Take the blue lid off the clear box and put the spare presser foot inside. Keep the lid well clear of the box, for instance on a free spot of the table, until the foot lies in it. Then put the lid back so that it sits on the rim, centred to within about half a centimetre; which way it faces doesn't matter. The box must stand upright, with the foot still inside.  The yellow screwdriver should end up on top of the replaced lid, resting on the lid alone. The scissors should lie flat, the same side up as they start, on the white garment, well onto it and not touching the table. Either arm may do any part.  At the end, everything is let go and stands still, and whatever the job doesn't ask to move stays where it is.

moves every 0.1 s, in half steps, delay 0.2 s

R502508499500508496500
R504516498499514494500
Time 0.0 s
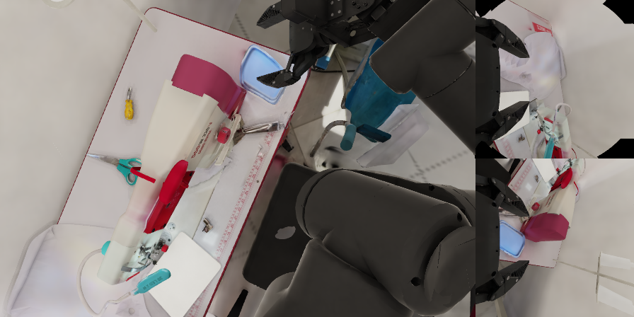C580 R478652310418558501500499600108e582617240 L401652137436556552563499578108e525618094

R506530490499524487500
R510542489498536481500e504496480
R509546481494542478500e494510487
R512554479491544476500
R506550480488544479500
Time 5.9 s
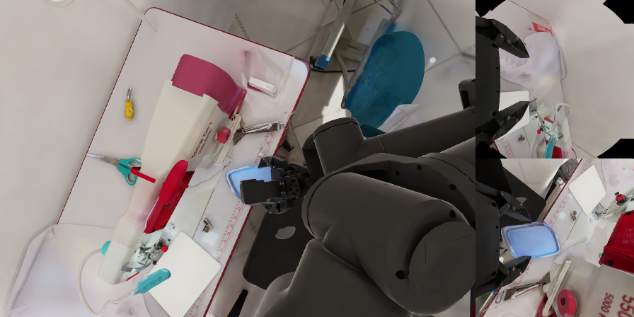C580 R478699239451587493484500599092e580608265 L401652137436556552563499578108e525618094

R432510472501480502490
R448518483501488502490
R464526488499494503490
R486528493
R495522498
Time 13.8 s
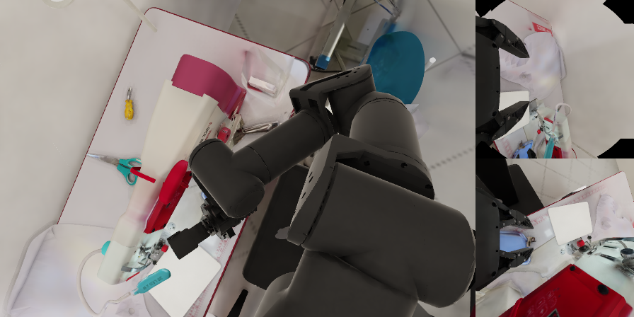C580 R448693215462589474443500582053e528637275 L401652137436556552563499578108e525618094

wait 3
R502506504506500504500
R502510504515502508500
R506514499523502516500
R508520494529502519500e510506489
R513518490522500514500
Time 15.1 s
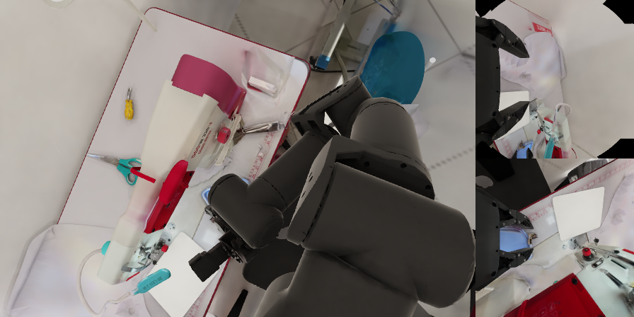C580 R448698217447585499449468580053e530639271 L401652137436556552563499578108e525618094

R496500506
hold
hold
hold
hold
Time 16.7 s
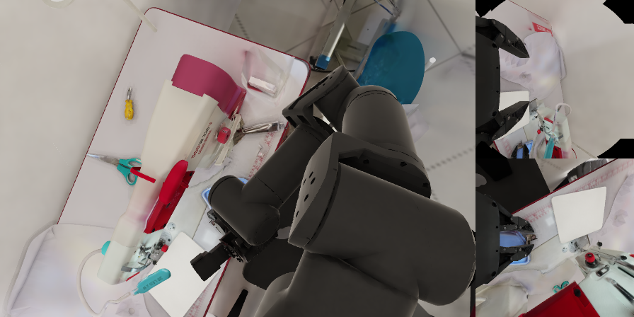C580 R447702215446584498449470580034e525637276 L401652137436556552563499578108e525618094

R502506508504500498467
R502504508
R503506505
R503506505
R503504505
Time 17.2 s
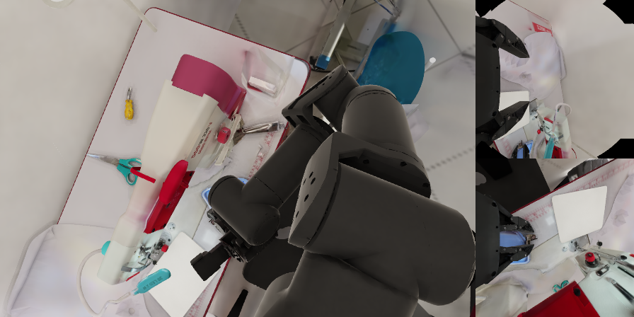C580 R446702215446584498449469580034e525637276 L401652137436556552563499578108e525618094

R503504505
R503506505
R503506505
R503506505
R503506505
R503506505
R503504505
R503504505
R503506505
R505486506
R511468508
R515454522496498497490
R521452539493496494490e502456561
R529460579495494494490e512412605
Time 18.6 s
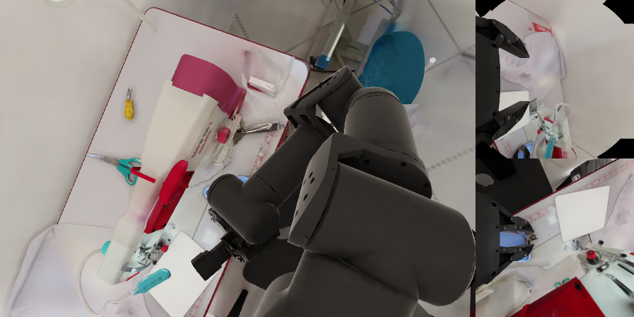C580 R449699218448585499448469579034e527635277 L401652137436556552563499578108e525618094

R532464605497492495490
R540468614499492494490
R544472612499492494490
R547474615499492494490
R551476613498492492490
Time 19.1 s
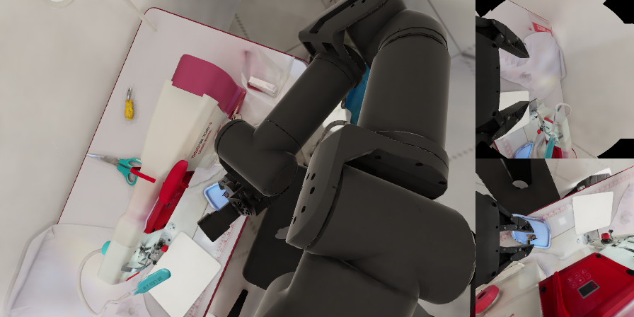C580 R459691238456589491440479577034e534609299 L401652137436556552563499578108e525618094

R553476612499492489490
R552478615499494489490
R546480617499494489490
R545482620499494489490
R538482619499496489490e490406478
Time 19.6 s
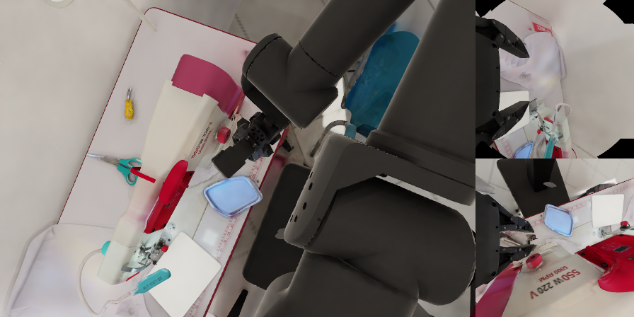C580 R470684266463592484433486573034e543565307 L401652137436556552563499578108e525618094

R535482621499496489490e485432483
R528488620498494490490
R524492621498494492490
R521502614498496492490
R519508606498496492490
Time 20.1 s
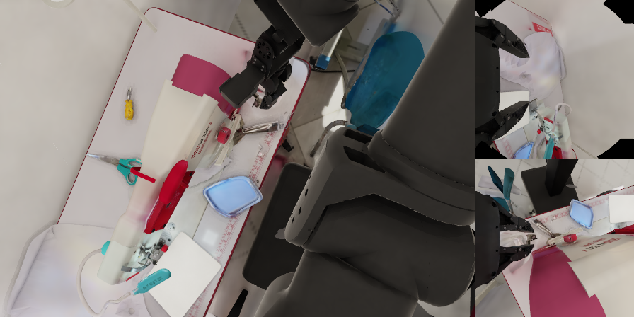C580 R479680296473594480428494569034e542547302 L401652137436556552563499578108e525618094

R509512575497496495490
R502512552
R499508525
R499504512499498498490
R496502502
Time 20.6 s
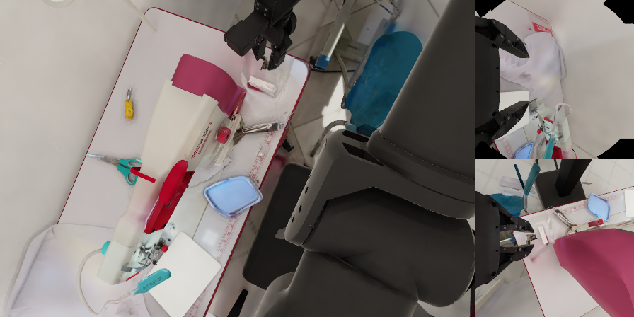C580 R483682318479595479426499568034e542552304 L401652137436556552563499578108e525618094

R494502496
R497502495
R498502492
R498500492
R498500492
R497500495
R498500496
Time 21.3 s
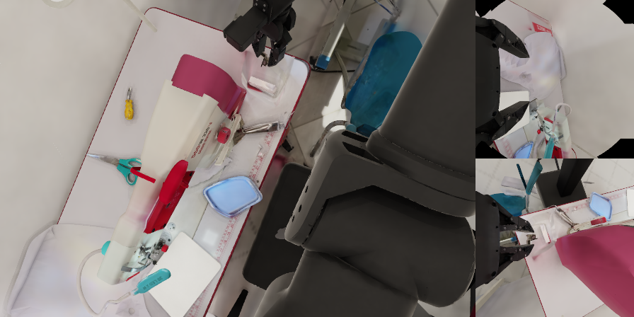C580 R483682320480596478426500567034e542553305 L401652137436556552563499578108e525618094

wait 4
R497512493495500504490
R491526486491498509490
R496542491494500505490
R499548494
R497544495
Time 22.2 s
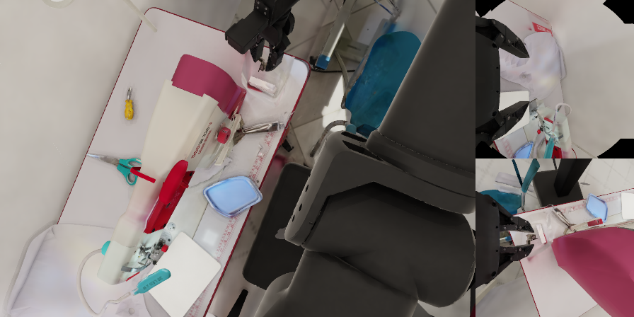C580 R481685317477594474425499566034e542557306 L401652137436556552563499578108e525618094

R495538498
R496528500
R496520502
R498510505
R500504504
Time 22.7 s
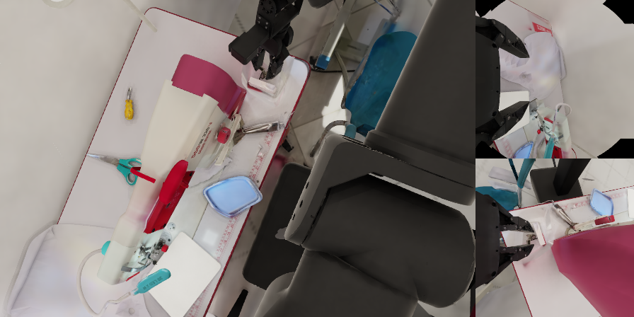C580 R480695315476593473425500566034e543566307 L401652137436556552563499578108e525618094

R502502504
R502502504
R502500504
R502500504
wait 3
R501500502500500500514
R501500502500500500506
hold
R499498498
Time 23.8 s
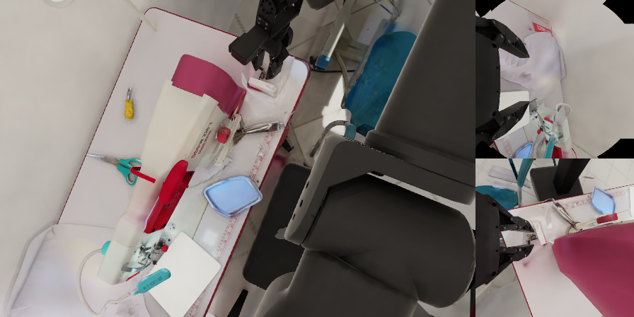C580 R480696316476594474425500566037e543567307 L401652137436556552563499578108e525618094

R502478499
R503458501
R505446502
R505440497500502500500
R510450469499508503506
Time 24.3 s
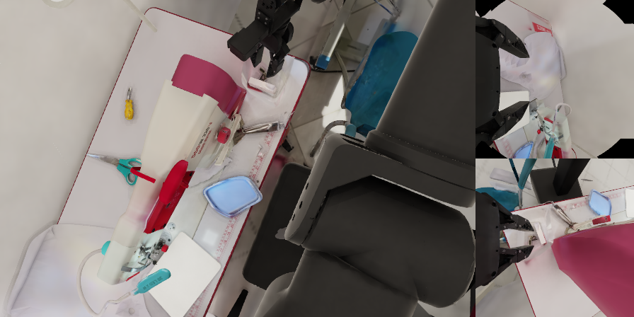C580 R481690316476593474425500567040e543562306 L401652137436556552563499578108e525618094

R514462440499512503506
R519484400495516503530
R515500382493522503528
R509514370493522503540
R499518372494520505531
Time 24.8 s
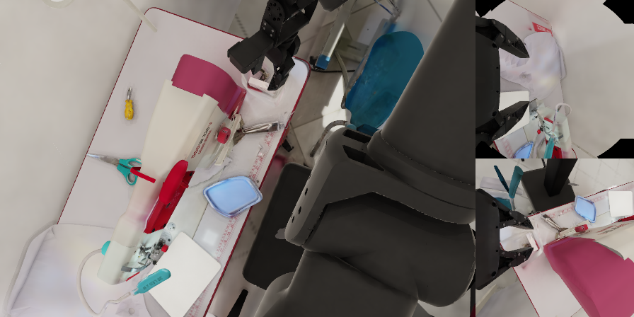C580 R482681302470592476434498575058e543548303 L401652137436556552563499578108e525618094

R487520369493518503534
R481526370493518503522e492552521
R467524370492518506512e494576525
R467526370494518505505
R457524372494516507500
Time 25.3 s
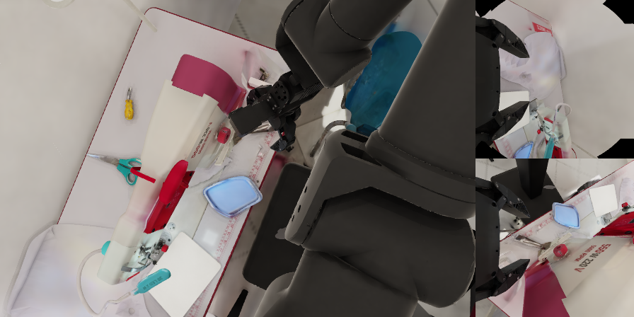C580 R479687272461590480450498587106e543555304 L401652137436556552563499578108e525618094

R452522370492516506500
R450520380492516506500
R448518385493514508500
R456514412496512506500
R468512433495508504500
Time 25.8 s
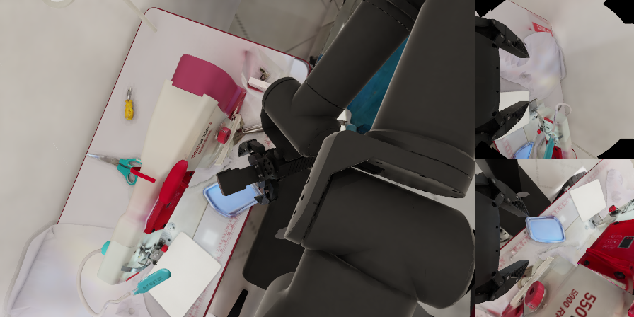C580 R469694243454588485465498594108e544588306 L401652137436556552563499578108e525618094

R481508460
R492504477498502501500e504536480
R496502491e507520488
R498500496
hold
